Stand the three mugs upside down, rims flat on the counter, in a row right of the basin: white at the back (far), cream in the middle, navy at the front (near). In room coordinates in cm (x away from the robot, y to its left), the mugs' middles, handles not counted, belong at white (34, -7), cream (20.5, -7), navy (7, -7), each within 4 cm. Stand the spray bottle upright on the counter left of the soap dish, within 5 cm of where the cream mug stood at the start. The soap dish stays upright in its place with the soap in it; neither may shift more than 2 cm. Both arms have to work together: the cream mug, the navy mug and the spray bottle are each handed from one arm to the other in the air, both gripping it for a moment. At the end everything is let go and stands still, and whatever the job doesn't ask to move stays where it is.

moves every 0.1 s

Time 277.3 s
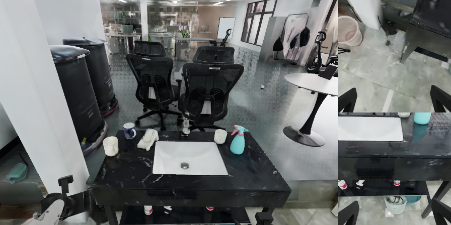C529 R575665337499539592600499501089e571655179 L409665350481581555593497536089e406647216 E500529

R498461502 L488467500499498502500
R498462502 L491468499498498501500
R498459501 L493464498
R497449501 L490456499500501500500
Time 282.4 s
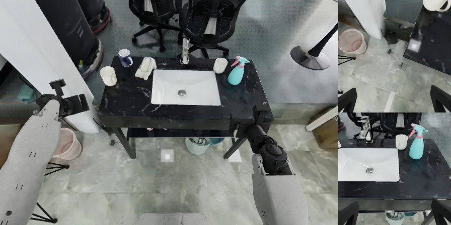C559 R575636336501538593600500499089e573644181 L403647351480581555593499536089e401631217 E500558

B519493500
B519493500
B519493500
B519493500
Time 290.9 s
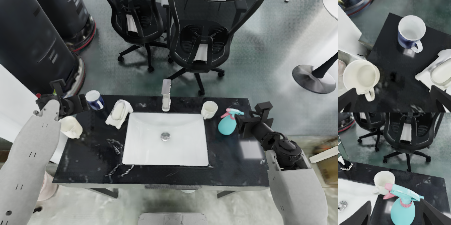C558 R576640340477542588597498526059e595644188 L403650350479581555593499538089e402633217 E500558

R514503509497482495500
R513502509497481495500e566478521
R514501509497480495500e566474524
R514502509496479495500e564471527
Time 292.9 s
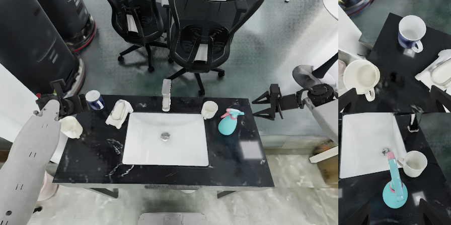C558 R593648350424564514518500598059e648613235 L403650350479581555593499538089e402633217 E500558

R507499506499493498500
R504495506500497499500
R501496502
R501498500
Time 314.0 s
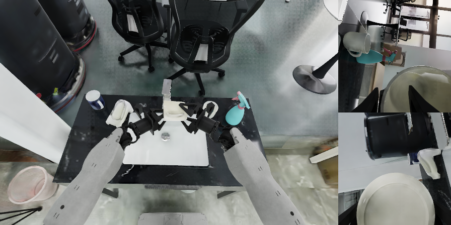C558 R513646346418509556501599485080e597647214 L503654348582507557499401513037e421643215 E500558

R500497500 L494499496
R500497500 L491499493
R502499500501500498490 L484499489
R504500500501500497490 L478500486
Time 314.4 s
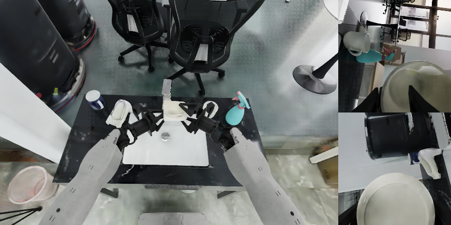C558 R513646346418509556501599486080e597647214 L499652346582507558499401513037e418642213 E500558

R511503499501499492490 L472500485500501503500
R517506499502498489490 L469501486500501505500
R524509499503497484490 L466501493500500508500
R530510501503498481490 L466501498500500510500
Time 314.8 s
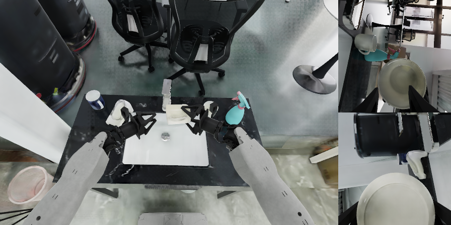C558 R519650345419521554518598488080e604645215 L488653342581513557506401513037e409637209 E500558

R533509501503498480490 L466502504501501513500
R533509501504497480490 L465501508501502515500
R533511500504497479490 L464502511501501517500
R533511500503497479490 L463498514502501516500
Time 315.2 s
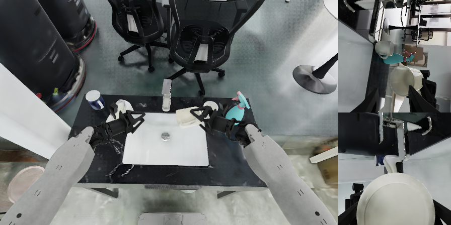C558 R531654345425540553544590494080e615640217 L475655344578528556525404512037e400631211 E500558

R533510500503497479490 L462498514502501516500
R533510501504497480490 L463500513502501516500
R533509501504497480490e535477509 L463500513502501517500
R533511499503497479490e535476509 L463501513501501517500e472473515
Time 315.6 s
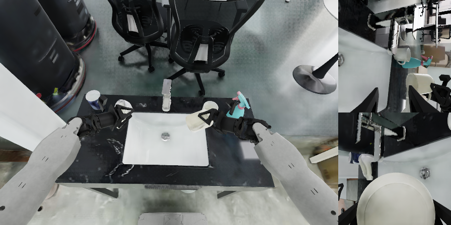C558 R542660343435557551566575500080e626634219 L462655349572543555546412510037e392625215 E500558

R536510500503497478490 L463499513501501516500e471470516
R537508503504498478490 L460499514502501517500
R534508502504497479490 L459498515502501517500
R533509501504497480490e527476508 L462499514502501516500
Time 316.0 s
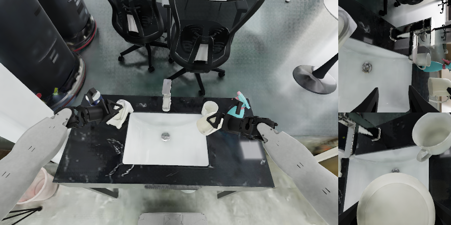C558 R554664343451570552584554507080e636627222 L448656354561557555564424507037e383616220 E500558

R534510500503497480490e527475508 L465500513501501516500
R538509502504498478490 L464501512501501517500e481474513
R539506505505498478490 L463499513502501516500e481472514
R536506503504498479490 L459496515502501517500
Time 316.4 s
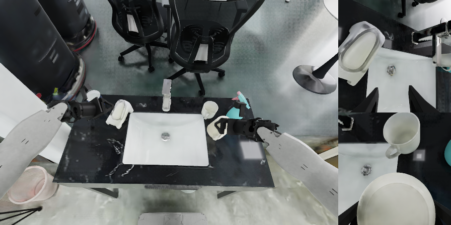C558 R566669342469579553595528513080e644620224 L435659357549569554580440505037e378608225 E500558

R534508502503498480490e518479507 L458494517503500517500
R534510502504498481490e518478507 L463497515502501516500
R534511503504498485490 L465500512501501515500e490480511
R536513506504500487490 L463501512501500516500e489479512
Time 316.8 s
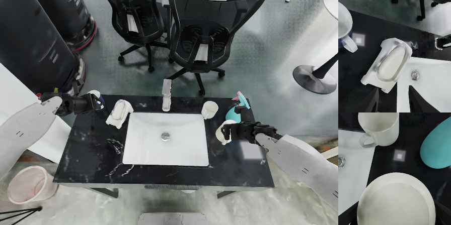C558 R576675341484582554598507519080e649615225 L422660362534577554591458503037e374603229 E500558

R531519505502501491490 L460495515502500517500
R523522503501501494490 L459492519503500516500
R516523501501500497490 L465498517502501515500
R513522502e501498501 L469505515501501516500
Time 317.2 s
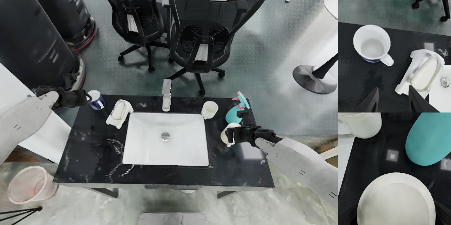C558 R582685341488583555598502519080e649614225 L407660368516581556598480501037e373599234 E500558

R510519502 L473509518501501514500e502494517
R510512505501502497490 L477509520501500512500e503495518
R509507504 L484501517502500507500
R508505502 L487497517503500504500
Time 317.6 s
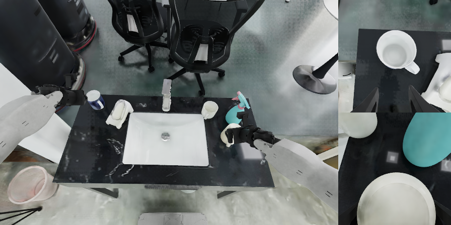C558 R584687343488582557598502518080e649614226 L399665374505582557600494500037e374598239 E500558

R506503500 L488503514502500504500
R506503500 L490507511500500504500
R507503500 L496507509e502497510
R507503500 L496503509e500494509
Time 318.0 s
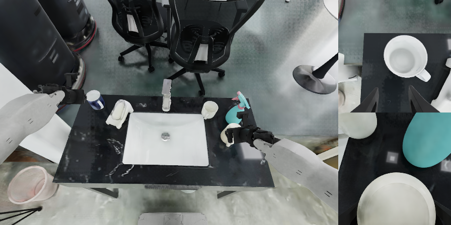C558 R584687343488581557598502518080e649614226 L396669377502583556600499499037e375599242 E500558

R506502500 L493498509
R506502500 L492495509
R505502500 L494500507
R504502499 L494502506501500501500
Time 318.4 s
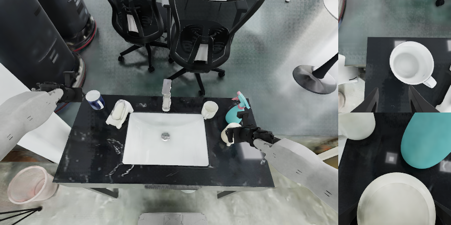C558 R584687344489581557598501518080e649614226 L393669380501582557600499500037e376598244 E500558

R503502498 L496503505
R503502498 L499501503e499495504
R503502498 Le498494503
R502502498 L499495502
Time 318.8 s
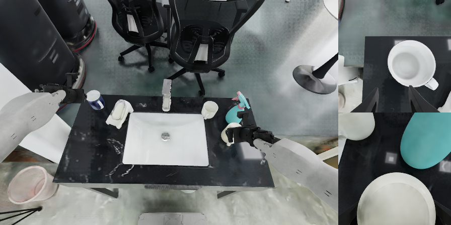C558 R584687344489581558598501518080e649614226 L394671380502582557600499499037e376598246 E500558

R503502498 L496494502
R503502498 L496495501
R502501498 L497497501
R502501498 L498497501
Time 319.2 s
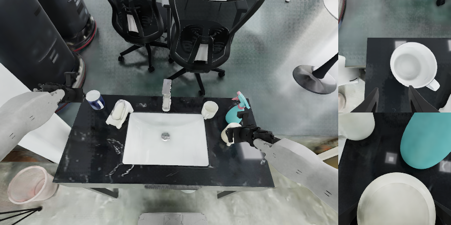C558 R584687344489581558598501518080e649614226 L393670380501582557600499499037e376598246 E500558

R502502498 L499498501
R502502498 L500498500
R502501498
R502502498
R502502498
R502501498
R502501498
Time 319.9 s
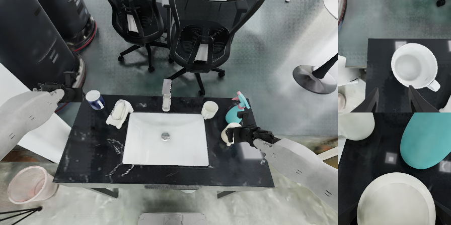C558 R585687344489581558598501518080e649614226 L393670381501582557600499499037e376598246 E500558

R502502498500500500514 L500502502
R502501498500500500510 L500504505
R502501498499500500509 L502509511
R495496499 L505514516
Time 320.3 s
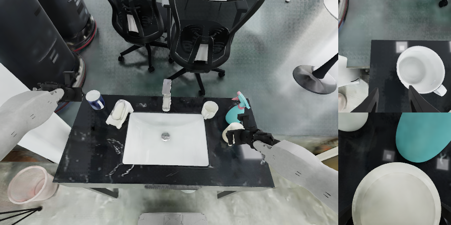C558 R587690342492583556598498517088e649614225 L391672383500582558600500500037e378599248 E500558

R494491503 L508519518
R496493502 L508520519
R499490498 L505518518
R500486494 L504517516
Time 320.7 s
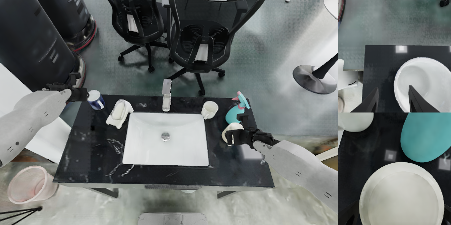C558 R585688341489582556598500518089e650614225 L392680389501582557600499500037e384603254 E500558

R502479490 L504513513
R505480487 L505509509
R504483487 L505506507
R504489490 L504504505
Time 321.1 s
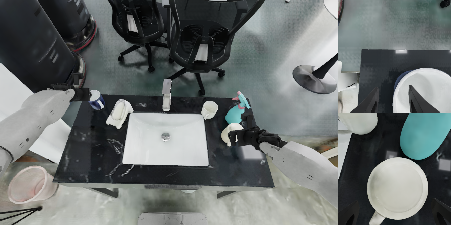C558 R585681338489582556598500518089e653609222 L392684392501582558600499500037e387605258 E500558

R503490492 L503502503500500501463e501496506
R502491493 L503500502500501501463e499494504
R502491494 L501498501500501500478
R502491495 L499497501500500500488
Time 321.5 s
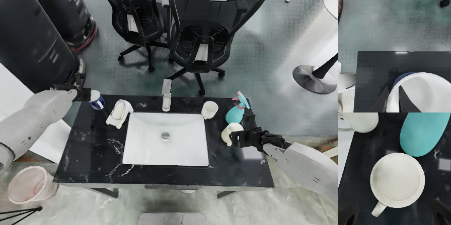C558 R586679335489582556598500518089e655607221 L394685393501582558600499499013e388604259 E500558

R502492495 L499499499499500500488
R503492496 L500499499499500500488
R503492496
R502495498
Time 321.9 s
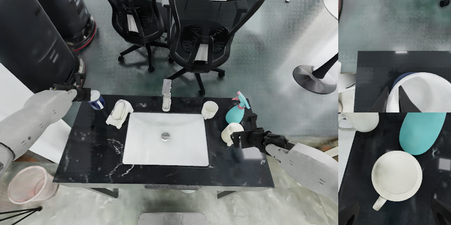C558 R586676334489582556598500518089e657605220 L394685393501582558600499499013e388604259 E500558

R502497499
R501498500
R501498500
R501498500
R501498500
R501498500
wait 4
R498497500500500501500 L501495500
R497495500500500503500 L501490500
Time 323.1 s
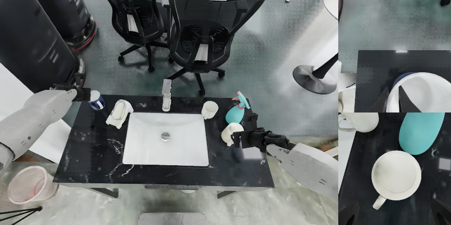C558 R586676333489582556598501518089e657605220 L393685393500583556600500500013e387604259 E500558

R492490500499501507500 L503480497
R489486500498502511500 L507470497
R486482501498502513500 L512463495502500496490
R485482500498502514500 L514463492501500494490
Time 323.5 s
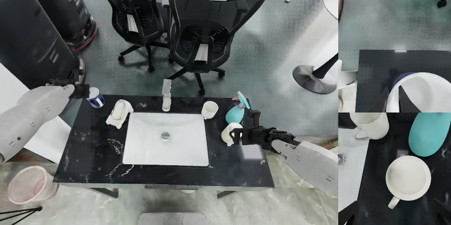C558 R582670334478581554597517515089e658604220 L397675391502583556600497500013e383601256 E500558

R488486500499501511500 L512471490501500495490
R488486499498501511500 L514474489500500493490
R486484499498502513500 L519473486500500490490
R487484501499502512500 L519473487500500490490
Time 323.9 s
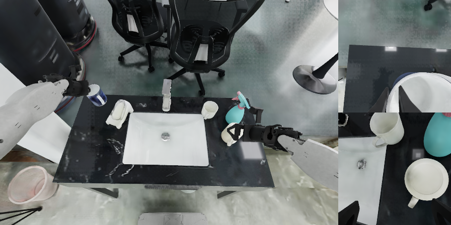C558 R577664334466578553593534511089e658603219 L403665386511582556599486501013e378598251 E500558

R485483500498502514500 L521475487500499489490e486485488
R481480500497503517500 L525476485500499486490e486485488
R477479501497503519500 L530478486501500484490
R475481501497503519500 L531481489501499485490
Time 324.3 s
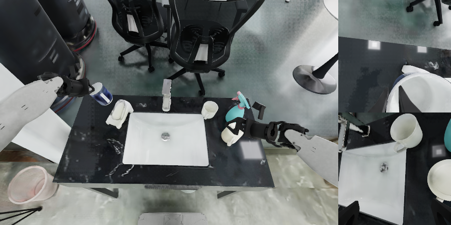C558 R570656335451570551583555506089e658604218 L413657380525579555595468503013e374595246 E500558

R471487500497503520500e485521493 L534492487500499486490
R469490500497503520500e481525492 L538497486500500486490
R466494499496503521500 L538499486500500486490
R468495501496503520500 L538499487500499486490
